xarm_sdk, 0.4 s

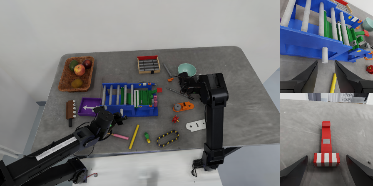R 423 -435 21, 13 -89 -44, -99 -15 1, 72. L 241 116 136, 72 -33 -61, -6 -90 42, 29. Camera -134 23 865, 57 -4 -82, -8 -100 -1
right.set_servo_cartesian([422.8, -435.2, 21.3, 179.1, -64.0, -80.8])
right.set_gripper_position(704)
left.set_servo_cartesian([241.4, 116.4, 135.8, 145.4, -41.9, 20.9])
left.set_gripper_position(281)

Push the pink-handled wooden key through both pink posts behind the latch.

right.set_servo_cartesian([424.1, -442.5, 15.7, 178.5, -63.7, -80.0])
right.set_gripper_position(702)
left.set_servo_cartesian([241.3, 116.3, 135.7, 145.4, -41.9, 20.9])
left.set_gripper_position(278)
